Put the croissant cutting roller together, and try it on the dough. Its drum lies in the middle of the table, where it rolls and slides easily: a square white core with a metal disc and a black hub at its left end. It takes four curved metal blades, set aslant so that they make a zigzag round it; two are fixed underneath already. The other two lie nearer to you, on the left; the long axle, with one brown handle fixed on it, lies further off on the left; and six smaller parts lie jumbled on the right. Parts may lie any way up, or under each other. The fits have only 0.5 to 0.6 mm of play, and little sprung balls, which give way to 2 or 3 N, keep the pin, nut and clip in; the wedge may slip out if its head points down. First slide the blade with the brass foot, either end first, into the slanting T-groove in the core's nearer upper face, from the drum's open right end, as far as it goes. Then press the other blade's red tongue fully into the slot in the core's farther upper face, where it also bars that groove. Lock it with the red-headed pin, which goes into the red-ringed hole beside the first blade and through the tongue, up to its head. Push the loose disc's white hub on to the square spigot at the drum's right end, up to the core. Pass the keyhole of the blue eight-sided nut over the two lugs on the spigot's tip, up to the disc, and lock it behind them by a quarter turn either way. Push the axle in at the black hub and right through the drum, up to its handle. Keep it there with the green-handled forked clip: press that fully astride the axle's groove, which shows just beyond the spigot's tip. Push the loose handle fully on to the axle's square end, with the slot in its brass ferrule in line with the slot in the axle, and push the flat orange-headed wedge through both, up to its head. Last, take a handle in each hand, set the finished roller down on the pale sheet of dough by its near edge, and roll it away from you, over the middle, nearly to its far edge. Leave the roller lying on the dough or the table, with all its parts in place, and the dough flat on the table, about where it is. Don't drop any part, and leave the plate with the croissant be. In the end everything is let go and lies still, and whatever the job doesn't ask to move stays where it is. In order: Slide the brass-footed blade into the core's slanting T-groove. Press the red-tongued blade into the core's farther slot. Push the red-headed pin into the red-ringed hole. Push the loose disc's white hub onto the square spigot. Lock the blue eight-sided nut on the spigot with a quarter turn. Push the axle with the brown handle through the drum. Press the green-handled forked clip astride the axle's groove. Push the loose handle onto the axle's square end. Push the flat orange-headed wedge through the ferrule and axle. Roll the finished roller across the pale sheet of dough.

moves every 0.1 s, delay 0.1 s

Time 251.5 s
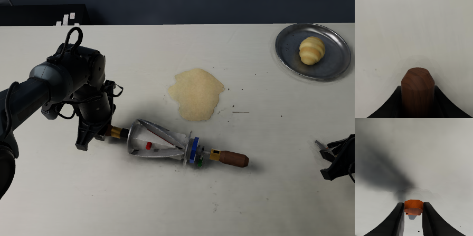C561 R583654318476587544417505444017 L459655328496600496525505597027

R463470504504468494490
R461474503503466492490
R462475502503466491490
R463475502503466490490
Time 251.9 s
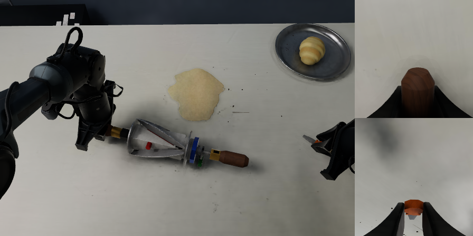C561 R574647319470588537441513420017 L459655328496600496525505597027

R464475501503466489490
R465476500503467488490
R466476499503468487490
R466476499503469486490
